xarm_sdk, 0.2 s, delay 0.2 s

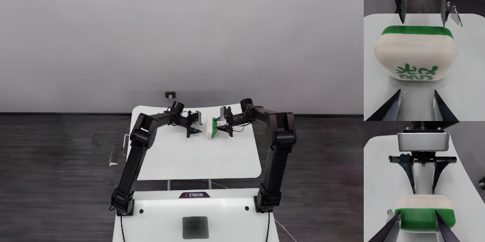R 403 -139 102, 7 86 -50, 100 -9 -3, 45. L 416 -56 36, -9 -86 -51, -100 9 3, 45. Camera -105 47 1052, 49 0 -87, -2 -100 -1
right.set_servo_cartesian([403.4, -139.2, 101.8, -177.1, -59.9, 82.1])
right.set_gripper_position(432)
left.set_servo_cartesian([416.3, -56.5, 36.5, 177.0, -59.4, -92.8])
left.set_gripper_position(434)

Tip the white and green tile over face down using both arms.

right.set_servo_cartesian([402.8, -176.1, 90.5, -180.3, -59.9, 84.6])
right.set_gripper_position(422)
left.set_servo_cartesian([414.9, -68.7, 35.3, 176.8, -59.2, -92.7])
left.set_gripper_position(423)
